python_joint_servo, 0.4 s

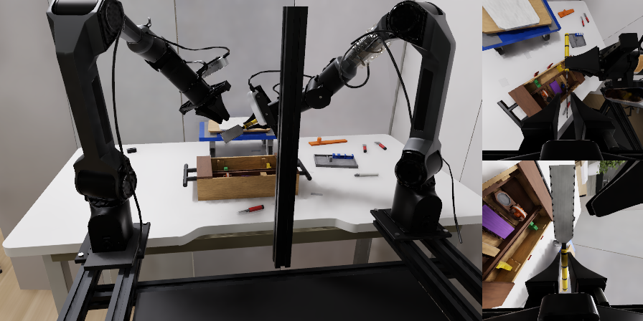R joints 38 95 -44 -37 -18 -63, 316 -2 170, 53 68 -51, 31 41 86, 11. L joints -20 86 -57 -47 49 35, 276 74 206, 14 -64 -75, -52 -70 49, 17. Camera -617 126 475, 91 -10 -40, -11 -99 0
right.servo_j([0.666, 1.652, -0.773, -0.651, -0.318, -1.107])
right.gripper.move(0.011)
left.servo_j([-0.358, 1.509, -0.993, -0.815, 0.859, 0.608])
left.gripper.move(0.017)

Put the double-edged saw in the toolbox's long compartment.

right.servo_j([0.665, 1.650, -0.776, -0.646, -0.331, -1.105])
right.gripper.move(0.000)
left.servo_j([-0.361, 1.507, -0.997, -0.817, 0.872, 0.613])
left.gripper.move(0.016)
